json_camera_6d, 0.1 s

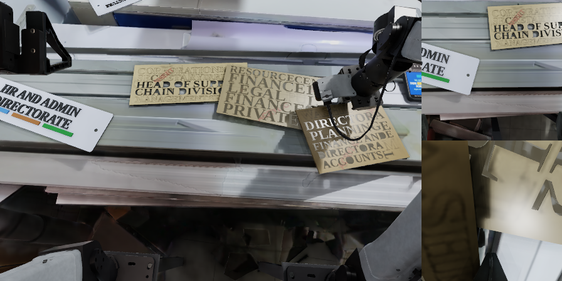R 336 -100 624, 0 26 97, -14 -96 26, 0. L -247 -110 329, 8 -6 100, 100 3 -8, 98. Camera 551, -4 -42 -91
{"right": {"position": [0.336, -0.100, 0.624], "rotation": [-0.990, 0.133, -0.034, -0.138, -0.957, 0.257], "gripper": 0.000}, "left": {"position": [-0.247, -0.110, 0.329], "rotation": [0.023, -0.998, -0.059, 0.997, 0.028, -0.076], "gripper": 0.098}}

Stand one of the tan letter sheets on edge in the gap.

{"right": {"position": [0.339, -0.125, 0.580], "rotation": [-0.993, 0.117, -0.008, -0.116, -0.974, 0.193], "gripper": 0.015}, "left": {"position": [-0.247, -0.110, 0.329], "rotation": [0.023, -0.998, -0.060, 0.997, 0.028, -0.076], "gripper": 0.098}}
